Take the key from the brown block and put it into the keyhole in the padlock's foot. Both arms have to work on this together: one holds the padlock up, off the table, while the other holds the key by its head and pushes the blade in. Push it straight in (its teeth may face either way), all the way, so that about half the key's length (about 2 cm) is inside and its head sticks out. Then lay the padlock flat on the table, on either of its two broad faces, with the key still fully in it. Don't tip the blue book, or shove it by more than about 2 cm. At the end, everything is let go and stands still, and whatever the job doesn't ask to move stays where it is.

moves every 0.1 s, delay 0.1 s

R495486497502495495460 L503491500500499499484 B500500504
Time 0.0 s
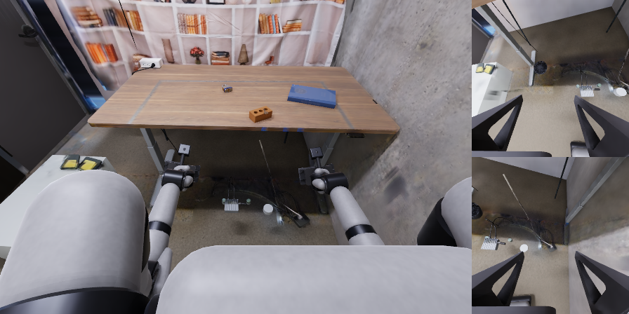C547 R583659379511568573598481503089e574602263 L443656381487567573598522498089e453601264

R490471495505490489460 L503481500499499499484
R489465493506488486460 L505474501500498498492
R493470489504489485480 L504474501
R493470490504489485500 L503475500500498498500
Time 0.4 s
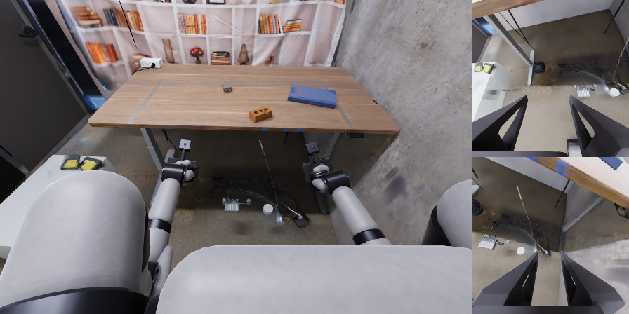C547 R577645378509560579592465516035e581601257 L446648381488568573598519498073e454601264

R492467492505488486500 L503476499499498498500e508503501
R492467492505488486500e520492487 L502476500499497498500e510503502
R492468491505488485500e520491489 L507477500499498498500
R488470490504488486500 L506477500499498498500
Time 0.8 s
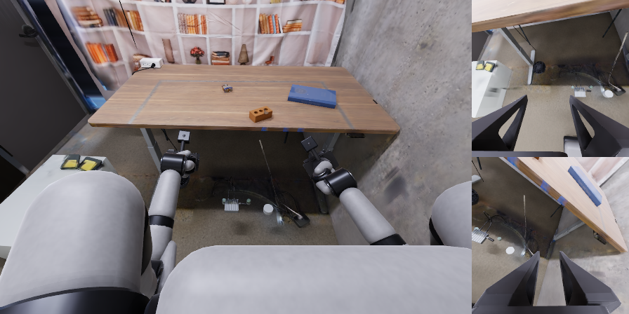C547 R573630375507551586580446526035e590597253 L448640380488570571599516500073e456601265

R488470491504488486500 L505474502500498498500
R489469492504488486500 L505472503501498498500
R488469491504488486500 L507472503501498498500
R484472490505488486500 L508474502500497498500e514500509
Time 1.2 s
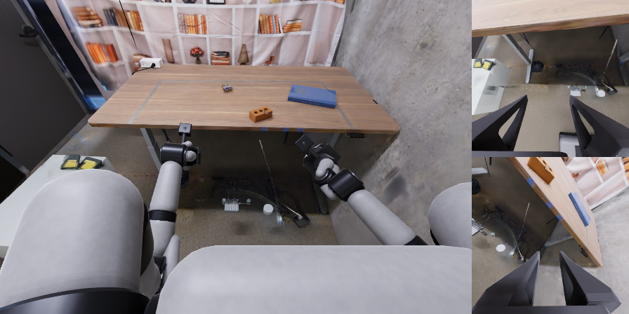C547 R568618371502545589564431534035e598591250 L452631380489571570599513502073e458601267

R482475489506488486500 L509474502500497497500e517500510
R477483485505487486500 L512475503500498497500
R474485484505487485500e519475505 L512477503500498497500
R471488483506488486500e515477508 L514480502500497498500
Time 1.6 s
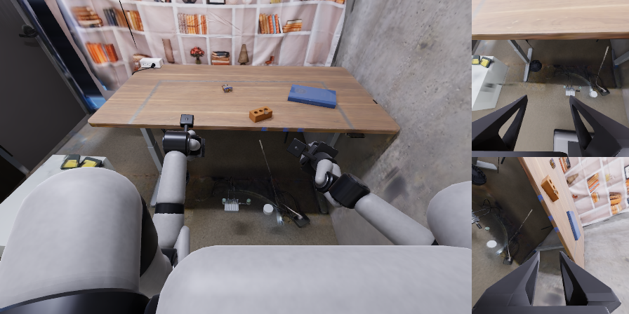C547 R559612366495541591545420538035e605584250 L456624380491572568599509504073e463601270

R472487484507489486500 L517483502500497498500
R484491491504493491500 L513489501
R483492491504493491500 L512490501500498499500
R477490488506491488500 L514490501499497498500e523498507
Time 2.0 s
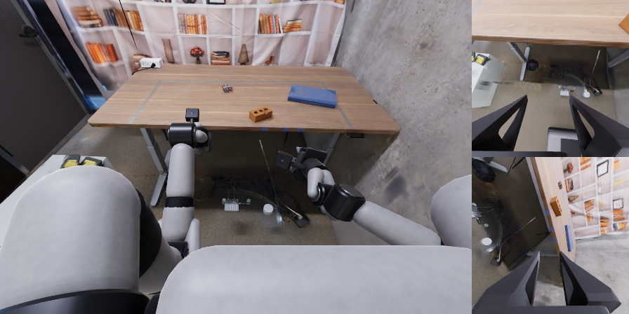C547 R549608359488535593527411537035e609578252 L462619381491573567600506506073e469600273

R480495489503493492500 L514492502e522498506
R485494492503494492500 L515491502500499497500
R483492491504493491500e503485512 L513493500500498498500
R479496488503492492500e503484513 L514493500
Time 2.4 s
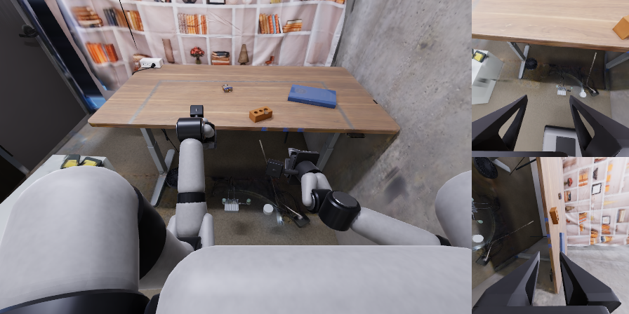C547 R538606353481533593510407535035e610574255 L469616381492574567600502509073e476600275

R493494498503496494500 L506496500
R496493500504497494500 L503499498499498500500
R493496496503497494500 L503499498e513498502
R491500494501497495500 L505498498499498499500
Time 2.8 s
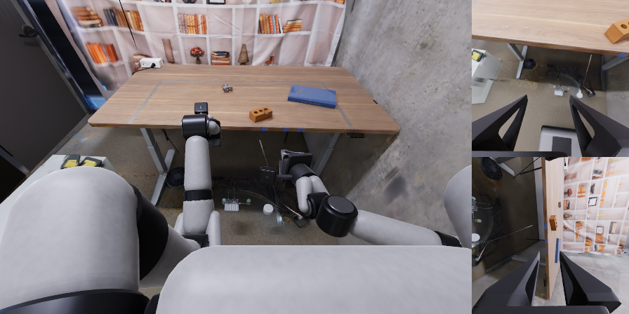C547 R534604350478530593501405531035e610571258 L471614382491574567599503511073e480599276

R493499497501497496500e500491510 L507499499
R494498498502497497500e500489511 L505498499
R495495500503498497500 L504499499
R495496500502498497500 L503499499499499500500
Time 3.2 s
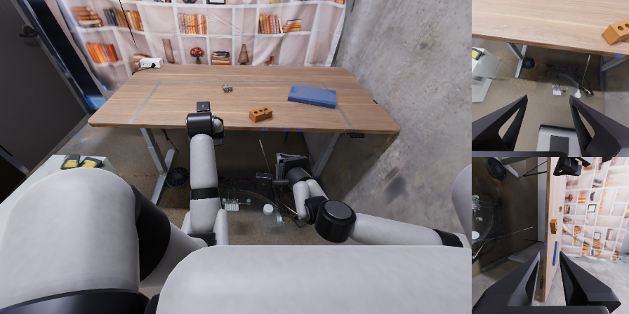C547 R532604349476530592496405530035e610568260 L474614382493574567599500510073e483598276

R493498498501498497500 L502499499
R495498499 L501499499
R497499500
Re500495505 L498500499
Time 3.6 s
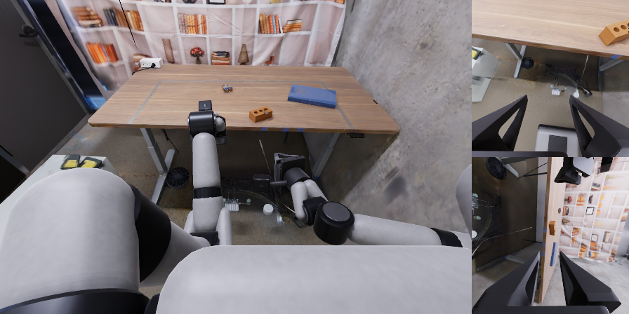C547 R530604348475530592493405529035e610567262 L475613382494575566599499511073e484598276

Re500495504 L497501499
R500498503 L497500499
R500498503 L498500499e505499501
R500499502 Le505499500
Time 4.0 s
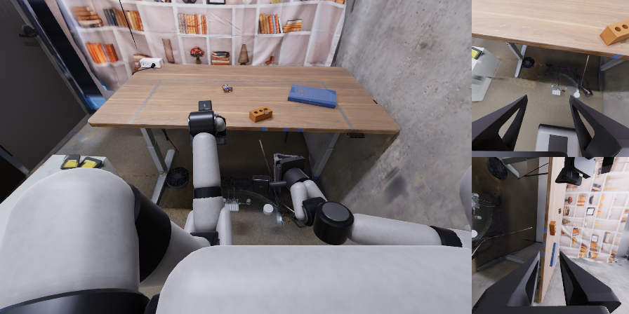C547 R530604347475530592493405529035e610567263 L474613381490575566599502513073e484598277

L504501500
L502502499
hold
hold
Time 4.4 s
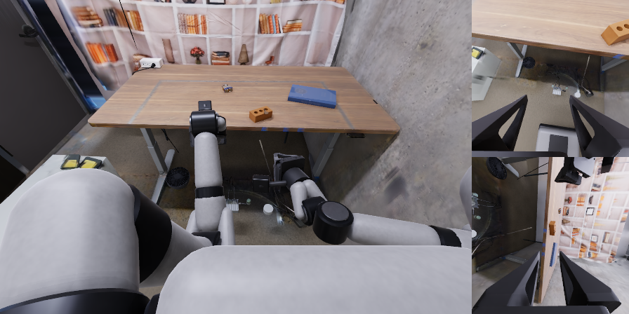C547 R530604348475530592492405529035e610567263 L475613381492575566599500512073e485598277

hold
hold
B505500500
B510499500
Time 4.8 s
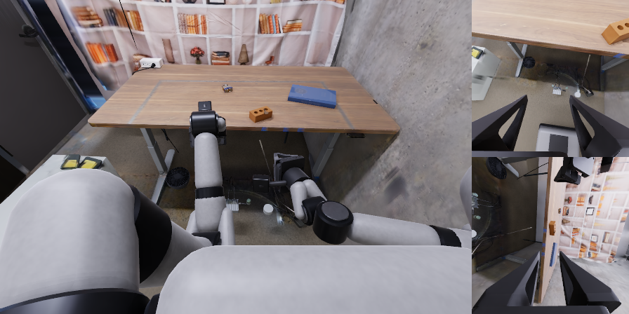C547 R530604348475530592492405529035e610567263 L475614381492575566599500512073e485598277

B515499500
B518499500
B520498500
B520498500
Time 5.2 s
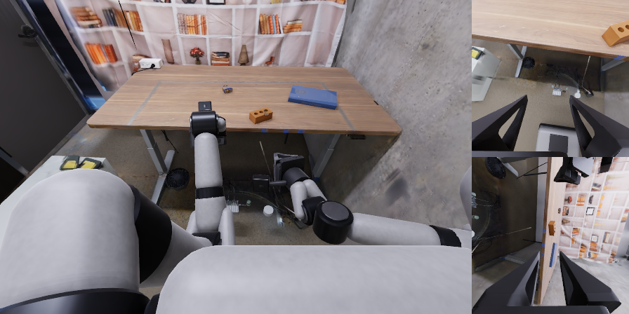C546 R528605351475530592493405529035e607568266 L473615385492575566599500511073e483599280

B520498500
B520498500
B520498500
B520498500
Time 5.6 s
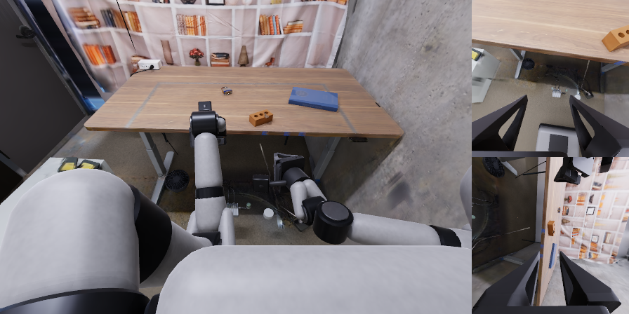C546 R531608350475530592492405529035e611571265 L476618384492575566599500511073e486602279

B520498500
B520498500
B519498500
B519498500
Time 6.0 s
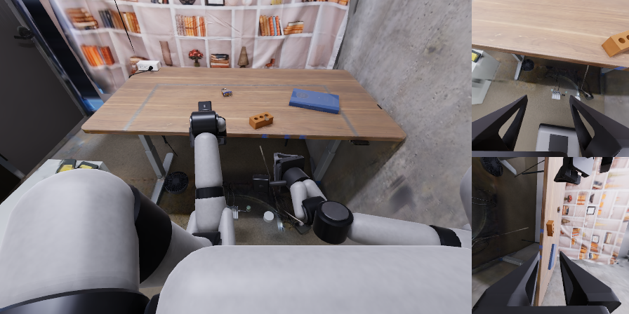C546 R530605349475530592492405529035e610568264 L475615383492575566599500511073e486599278

B519498500
B520498500
B520498500
B520498500
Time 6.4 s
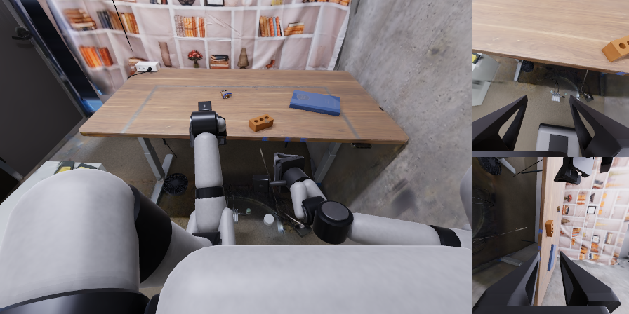C546 R529609351475530592492405529035e608572266 L474619384492575566599500511073e484603279

B520498500
B520498500
B520498500
B520498500
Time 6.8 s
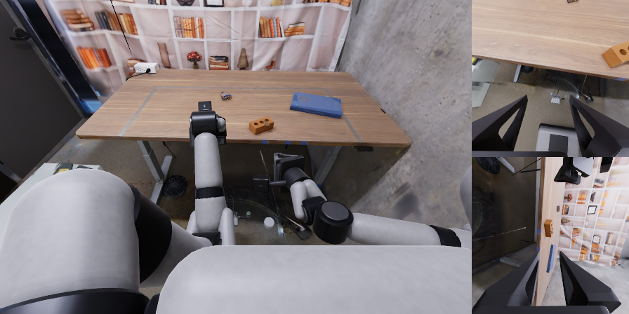C546 R530606352476530592493405529035e608569266 L475616386493575566599500510073e484600281

B519497500
B519497500
B519498500
B520498500
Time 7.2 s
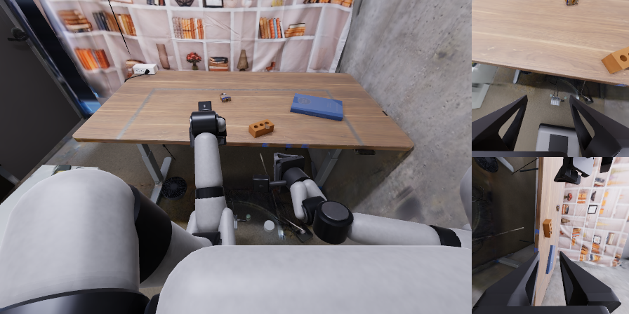C547 R531610352474530592492405529035e611573268 L476620385492575566599500512073e487605280

B520498500
B520498500
B520498500
B520498500
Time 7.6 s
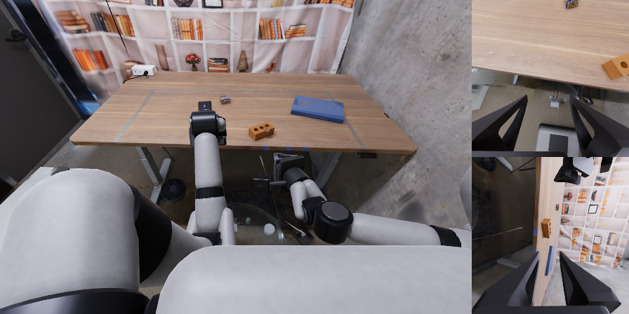C546 R530607351475530592493405529035e609570266 L475617385492575566599500511073e485601280

B520498500
B520498500
B520498500
B520498500
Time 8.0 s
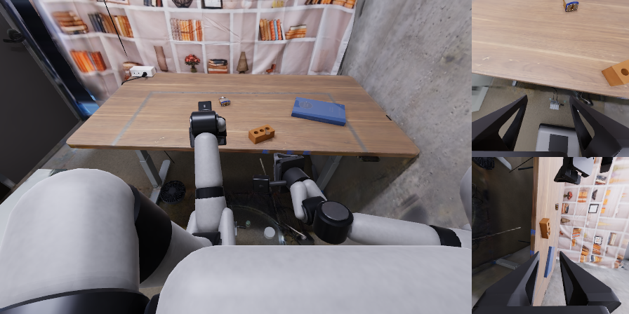C546 R529607351476530592493405529035e608569266 L474617385493575566599500511073e484601280

B519498500
B519498500
B519498500
B520498500
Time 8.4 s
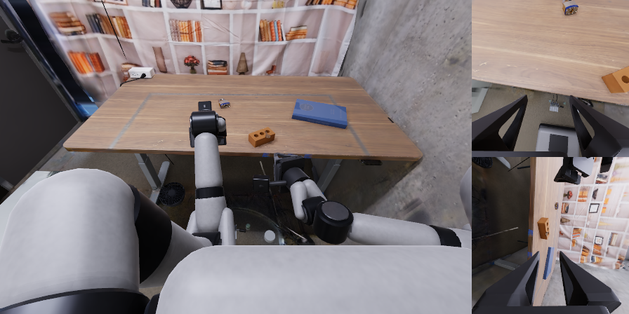C546 R531607352475530592492405529035e611570267 L475617385492575566599500512073e487601280

B520498500
B520498500
B520498500
B520498500
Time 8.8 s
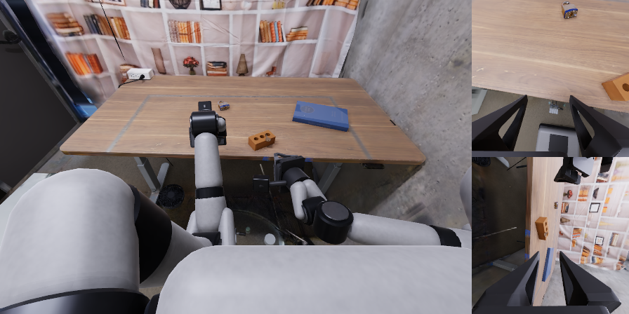C546 R529606351476530592493405529035e608568266 L474615385492575566599500511073e484600280

B520498500
B520497500
B520497500
B519498500
